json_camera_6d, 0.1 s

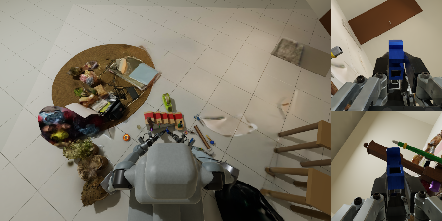R 25 193 1190, -80 -60 -7, -2 -10 100, 20. L -6 181 1188, 81 -59 -5, 1 10 -99, 20. Camera 1453, 2 -41 -91
{"right": {"position": [0.025, 0.193, 1.190], "rotation": [0.604, -0.794, -0.068, -0.016, -0.098, 0.995], "gripper": 0.020}, "left": {"position": [-0.006, 0.181, 1.188], "rotation": [-0.591, -0.802, -0.092, 0.014, 0.104, -0.995], "gripper": 0.020}}

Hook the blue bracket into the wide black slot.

{"right": {"position": [0.026, 0.193, 1.190], "rotation": [0.604, -0.794, -0.068, -0.016, -0.098, 0.995], "gripper": 0.000}, "left": {"position": [-0.006, 0.181, 1.188], "rotation": [-0.596, -0.798, -0.093, 0.017, 0.103, -0.994], "gripper": 0.033}}
